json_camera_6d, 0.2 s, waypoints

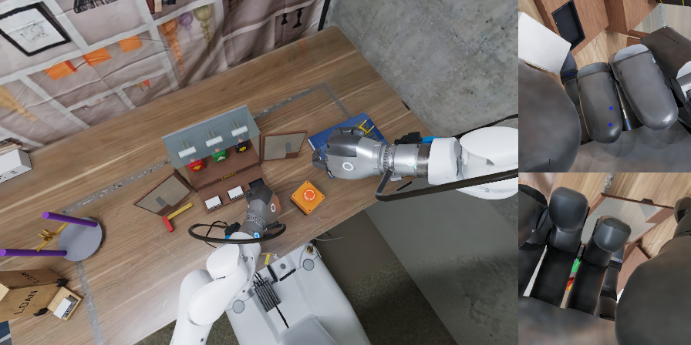R 179 -58 574, 1 -48 88, 100 1 0, 51, tips -55 -129 241, -53 -193 241, -11 -127 172, 11 -127 167, 23 -134 139. L -17 93 722, -52 -16 84, 57 -80 20, 41, tips -75 140 221, -76 194 222, -32 148 128, -13 151 125, 2 166 111. Camera 776, 0 -33 -94
{"right": {"position": [0.179, -0.058, 0.574], "rotation": [0.013, -0.878, -0.478, 1.000, 0.015, 0.001], "gripper": 0.051, "thumb": [-0.055, -0.129, 0.241], "index": [-0.053, -0.193, 0.241], "middle": [-0.011, -0.127, 0.172], "ring": [0.011, -0.127, 0.167], "little": [0.023, -0.134, 0.139]}, "left": {"position": [-0.017, 0.093, 0.722], "rotation": [-0.638, -0.579, -0.508, 0.567, -0.799, 0.200], "gripper": 0.041, "thumb": [-0.075, 0.140, 0.221], "index": [-0.076, 0.194, 0.222], "middle": [-0.032, 0.148, 0.128], "ring": [-0.013, 0.151, 0.125], "little": [0.002, 0.166, 0.111]}}

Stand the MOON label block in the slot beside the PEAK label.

{"right": {"position": [0.179, -0.058, 0.574], "rotation": [0.014, -0.878, -0.478, 1.000, 0.015, 0.001], "gripper": 0.053, "thumb": [-0.055, -0.129, 0.241], "index": [-0.052, -0.192, 0.241], "middle": [-0.011, -0.127, 0.172], "ring": [0.011, -0.127, 0.167], "little": [0.023, -0.134, 0.139]}, "left": {"position": [-0.012, 0.073, 0.729], "rotation": [-0.545, -0.682, -0.488, 0.703, -0.689, 0.179], "gripper": 0.000, "thumb": [-0.075, 0.140, 0.221], "index": [-0.076, 0.194, 0.222], "middle": [-0.032, 0.148, 0.128], "ring": [-0.013, 0.151, 0.125], "little": [0.002, 0.166, 0.111]}}
